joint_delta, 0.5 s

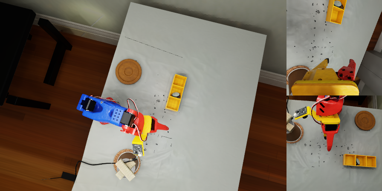R joints 5 -45 26 79 18, 178 -14 154, 50 -4 -87, 85 19 48, 48. Camera 136 -7 800, -4 13 -99, 97 26 0

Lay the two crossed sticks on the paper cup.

R493500500500500501
